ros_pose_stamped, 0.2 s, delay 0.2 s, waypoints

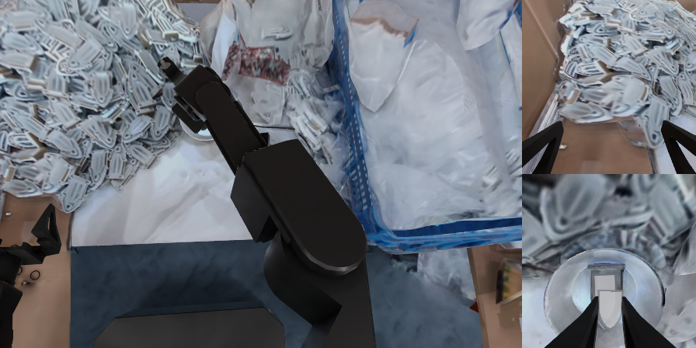R 645 -122 53, 25 2 -97, 64 -75 15, 23. L 451 220 71, 94 -2 -35, -2 -100 -1, 99. Camera 326 -181 685, 27 -7 -96, -8 -100 5
right_pose: {position: {x: 0.6448, y: -0.1223, z: 0.0528}, orientation: {x: 0.927, y: 0.352, z: 0.124, w: 0.035}}
right_gripper: {position: 0.0228}
left_pose: {position: {x: 0.4511, y: 0.2197, z: 0.0709}, orientation: {x: 0.821, y: -0.011, z: 0.571, w: 0.002}}
left_gripper: {position: 0.0991}

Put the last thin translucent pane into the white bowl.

right_pose: {position: {x: 0.6470, y: -0.1205, z: 0.0568}, orientation: {x: 0.927, y: 0.351, z: 0.129, w: 0.030}}
right_gripper: {position: 0.0194}
